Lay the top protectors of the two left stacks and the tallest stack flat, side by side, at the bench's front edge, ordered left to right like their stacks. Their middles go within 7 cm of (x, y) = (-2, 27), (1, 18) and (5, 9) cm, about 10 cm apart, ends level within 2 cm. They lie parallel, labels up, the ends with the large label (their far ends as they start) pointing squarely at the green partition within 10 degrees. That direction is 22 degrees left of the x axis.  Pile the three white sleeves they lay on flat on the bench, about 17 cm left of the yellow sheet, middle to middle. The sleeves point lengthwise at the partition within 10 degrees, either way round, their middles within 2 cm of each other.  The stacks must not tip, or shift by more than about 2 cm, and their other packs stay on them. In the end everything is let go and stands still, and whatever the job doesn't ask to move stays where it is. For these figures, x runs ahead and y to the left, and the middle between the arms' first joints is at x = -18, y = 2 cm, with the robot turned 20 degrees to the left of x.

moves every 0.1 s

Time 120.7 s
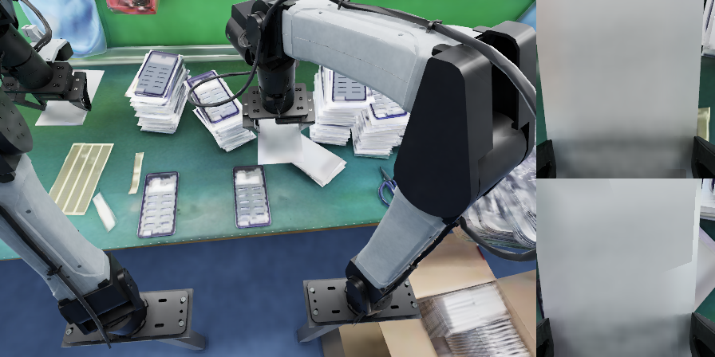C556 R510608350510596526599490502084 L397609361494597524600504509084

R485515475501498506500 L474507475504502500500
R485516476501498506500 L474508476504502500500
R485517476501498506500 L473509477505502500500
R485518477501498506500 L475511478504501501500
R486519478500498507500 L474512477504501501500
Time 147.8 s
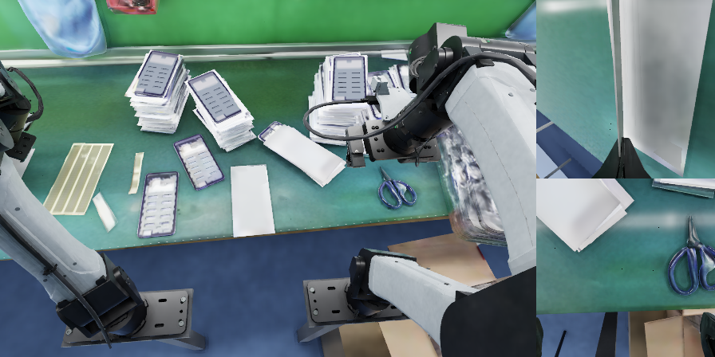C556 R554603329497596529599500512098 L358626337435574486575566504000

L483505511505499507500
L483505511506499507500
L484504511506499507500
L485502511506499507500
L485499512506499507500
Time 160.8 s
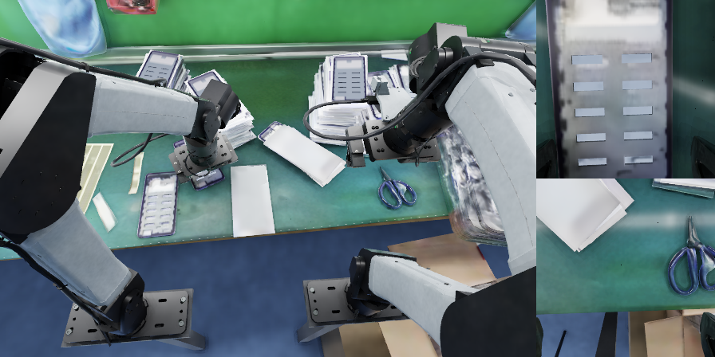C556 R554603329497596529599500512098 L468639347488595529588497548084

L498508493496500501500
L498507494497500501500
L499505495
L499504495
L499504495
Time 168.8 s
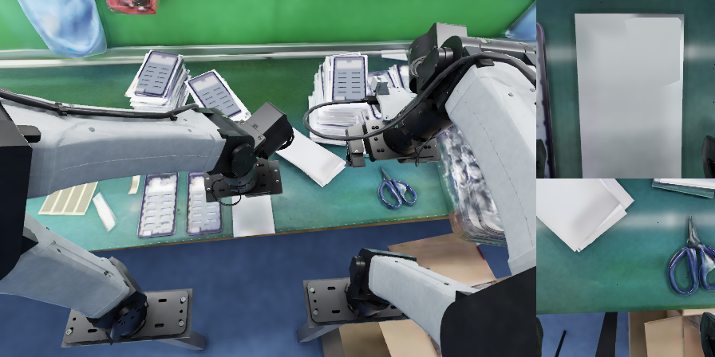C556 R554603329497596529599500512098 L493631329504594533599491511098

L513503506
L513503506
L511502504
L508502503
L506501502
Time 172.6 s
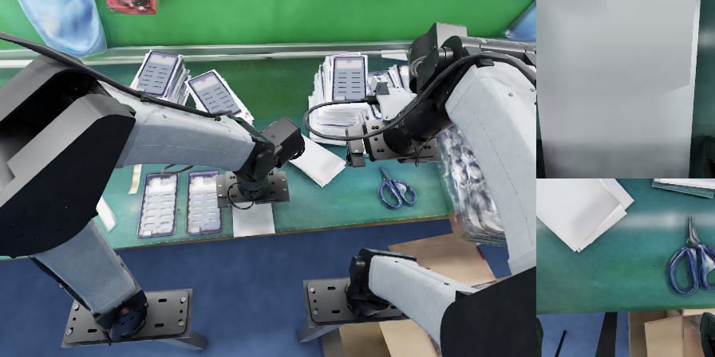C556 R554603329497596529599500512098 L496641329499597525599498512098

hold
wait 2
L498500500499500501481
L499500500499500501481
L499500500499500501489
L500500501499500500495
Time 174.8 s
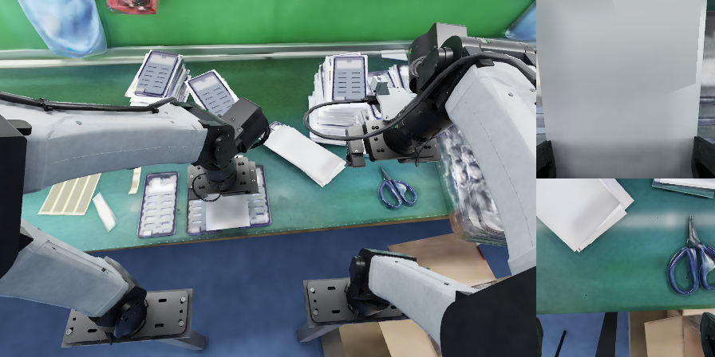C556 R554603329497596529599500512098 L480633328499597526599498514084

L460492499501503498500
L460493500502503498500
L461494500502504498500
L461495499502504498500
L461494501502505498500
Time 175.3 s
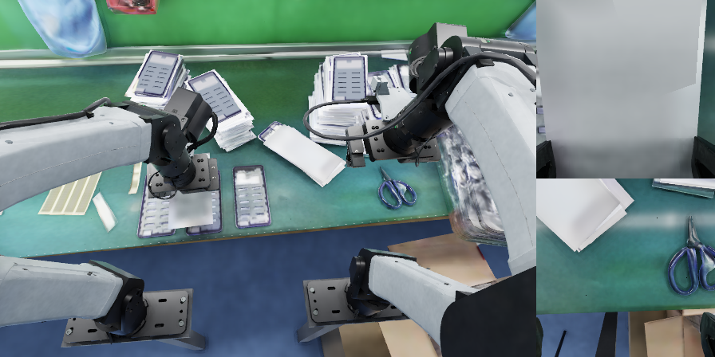C556 R554603329497596529599500512098 L462631328498597524599498516084

L462495502503505498500
L463495502503505499500
L463496502503506499500
L462495503504506499500
L462496504504506499500
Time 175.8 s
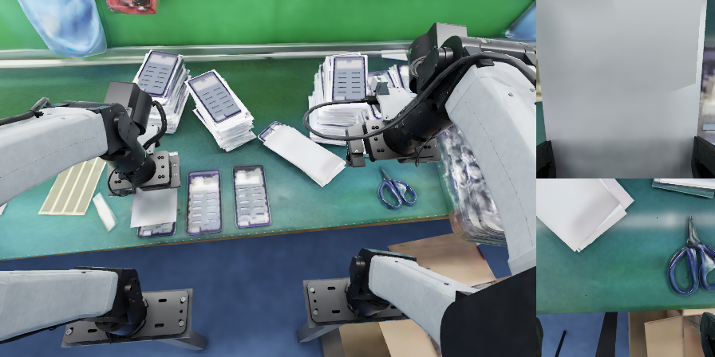C556 R554603329497596529599500512098 L443631329497597523599499517084

L462495505504506499500
L463495507504507499500
L463494509504507500500
L462493513505507500500
L460491516507506500500
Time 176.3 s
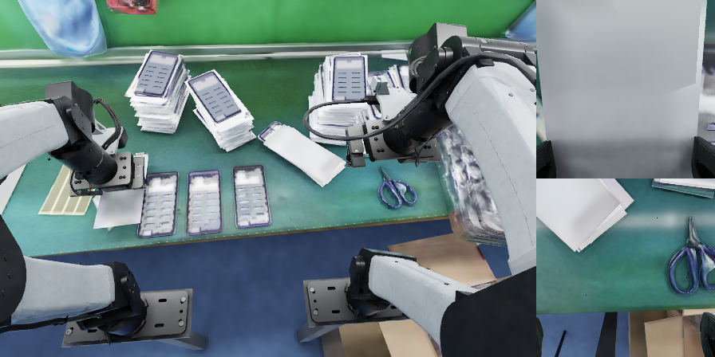C556 R554603329497596529599500512098 L426632328498598520599499516084

L460491516507506501500
L459491516507506501500
L458491517507506502500
L457491517507505502500
L456491517507505502500
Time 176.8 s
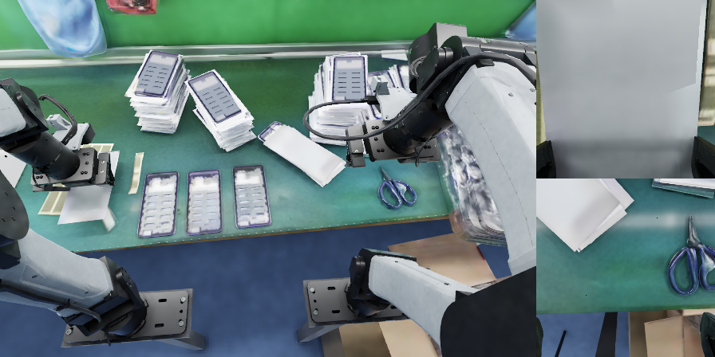C556 R554603329497596529599500512098 L409632330499598520599498515084

L456491517507504502500
L456491516506504502500
L456492514506504502500
L456493513505504502500
L457494512505503502500
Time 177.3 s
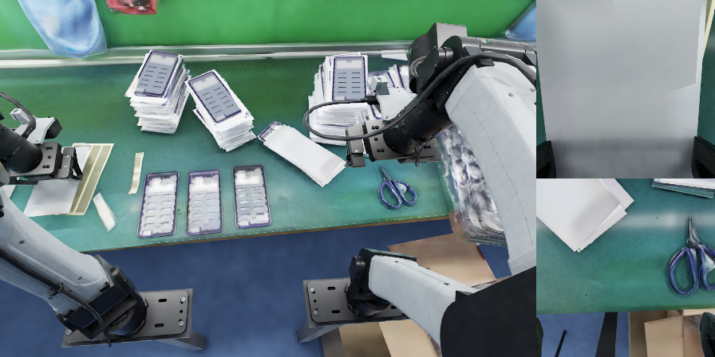C556 R554603329497596529599500512098 L391632333498598520599499514084

L456495512505503502500
L456495511505503501500
L456495510505502501500
L456496510505502501500
L457497509505502501500
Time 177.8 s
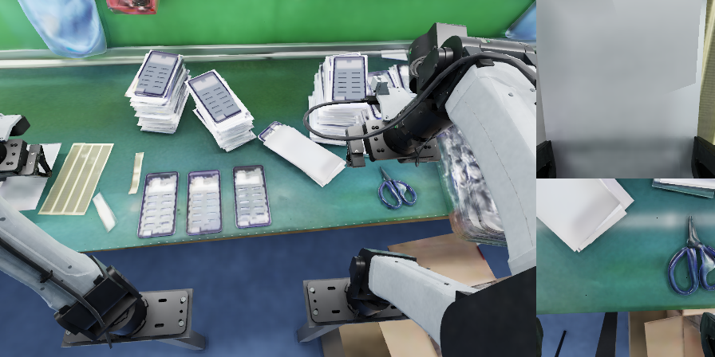C556 R554603329497596529599500512098 L373633335497598521599500513084

L458499509505502501500
L461501508505502501500
L466502507504502501500
L471502507504502500500
L476500507504502500500
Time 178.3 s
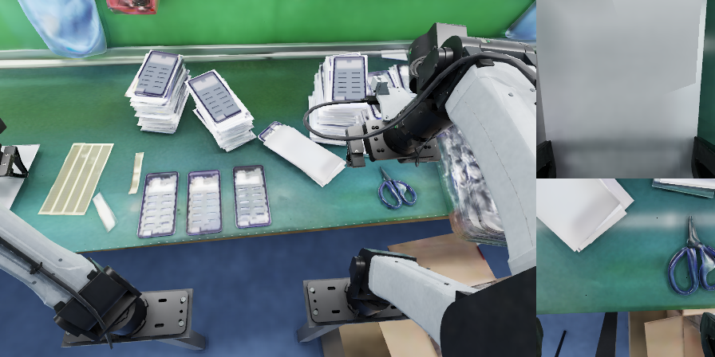C556 R554603329497596529599500512098 L359636337497598521599500512084

L480499506505501501500
L485497505505501501500
L489499506505501501500
L491500507505500501500
L492502507505500501500
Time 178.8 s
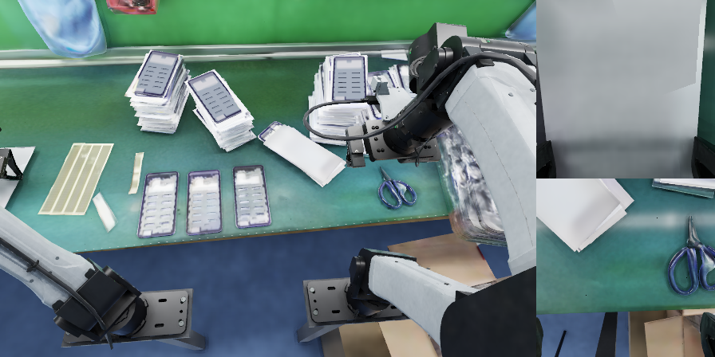C556 R554603329497596529599500512098 L355638336498598520599500511084

L491503507505500501500
L489503507505500502500
L489501507506500502500
L489497508506500503500
L489496508506499503500
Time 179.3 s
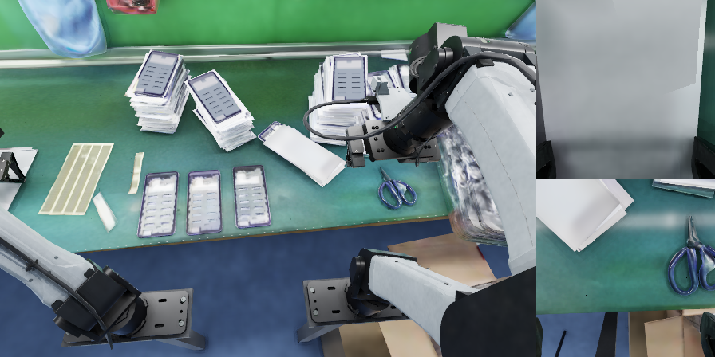C556 R554603329497596529599500512098 L355641336500598520599498511084

L490496508506499503500
L490496508505499503500
L490496507505499503500
L492496506505499502500
L494495505504499501515
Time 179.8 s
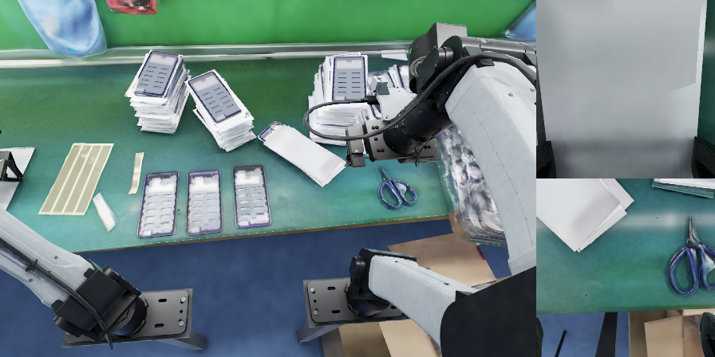C556 R554603329497596529599500512098 L353640337498597523599500511086

L497496504502500501515
L499497503501500501510
hold
L503500500
L503500499
L503500499
L503500499
L502500499
L502500499
L502500499
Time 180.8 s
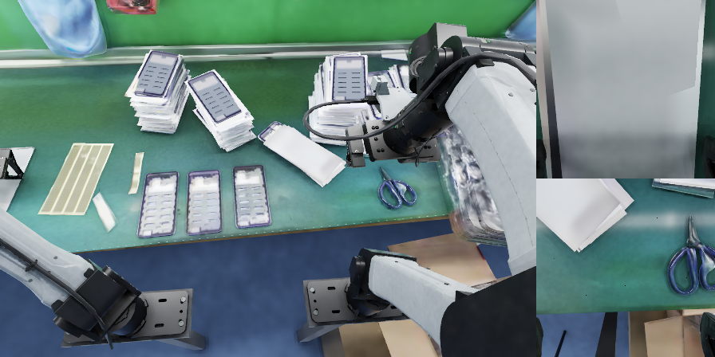C556 R554603329497596529599500512098 L352640338497597525599501512098

hold
hold
L499498500
L499498500
L499498500
L499498500
L499498500
L499498500
L499498500
L499498500
hold
hold
L499498500
L499498500
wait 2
L499485500
L499471500
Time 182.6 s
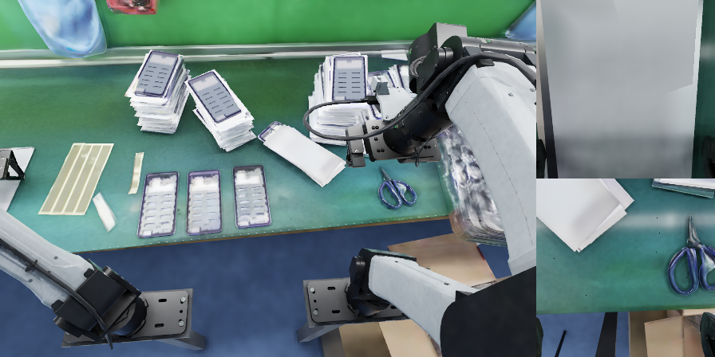C556 R554603329497596529599500512098 L353639338497597524599500512098

L504452495502500500500
L508438490
L515434485503500498500
L518435482503501497500
L517452483502501495500
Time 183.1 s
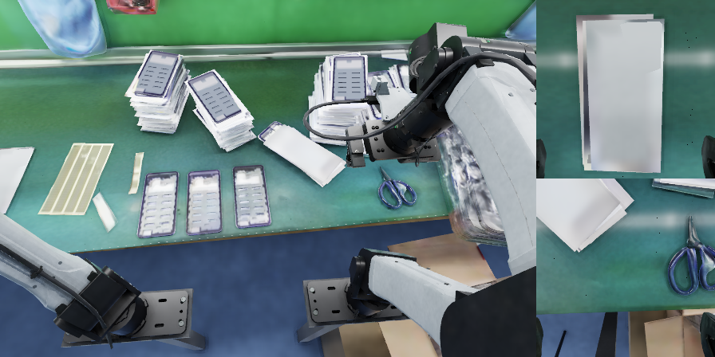C556 R554603329497596529599500512098 L354615335492596529599504513098

L517467486501502494500
L514485492500502494500
L511496495500502494500
L507499498500501496500
L504499499501501497500
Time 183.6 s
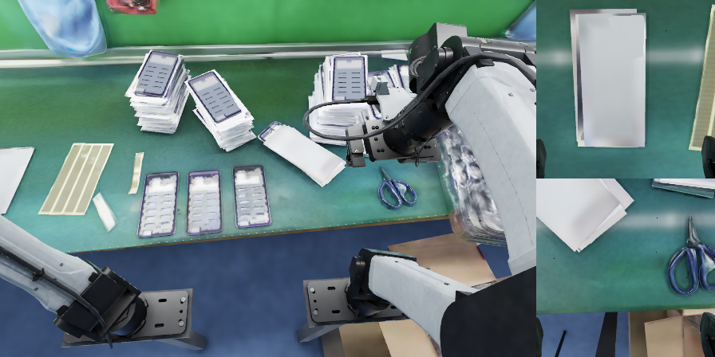C556 R554603329497596529599500512098 L357609332496596528599501512098

L502499500
L502498500
L501498501
hold
hold
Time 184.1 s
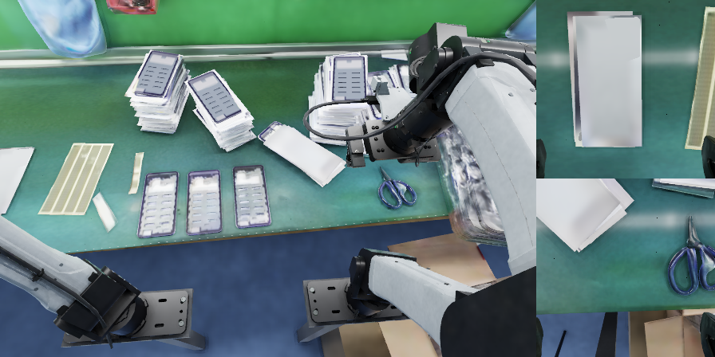C556 R554603329497596529599500512098 L358608332497596529599499512098

L500502500
L499503500
L499503500
L499503500
L499503500
L499503500
L499503500
L499503500
L499503500
L500503500
L500502500
L499502500
L500502500
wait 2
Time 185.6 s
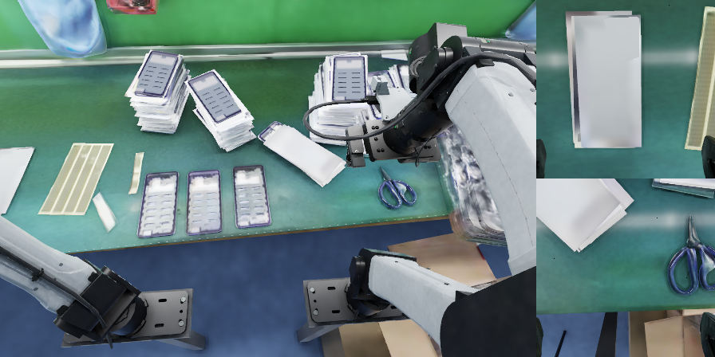C556 R554603329497596529599500512098 L358608332498596529599499512098

hold
hold
hold
hold
hold
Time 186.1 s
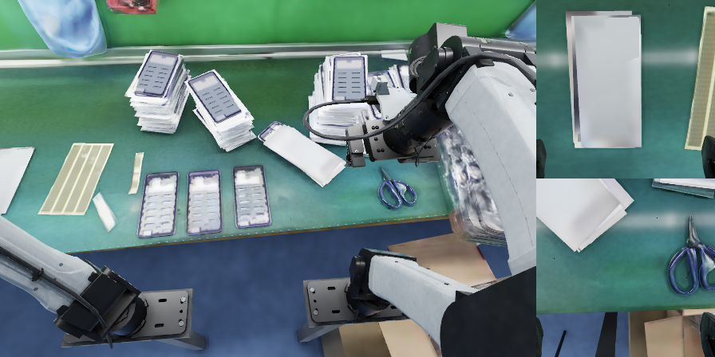C556 R554603329497596529599500512098 L358608332498596529599499512098

hold
hold
hold
hold
hold
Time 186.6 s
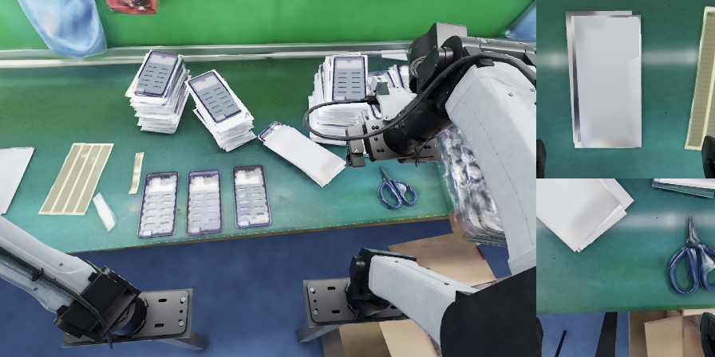C556 R554603329497596529599500512098 L358608332498596529599499512098

done
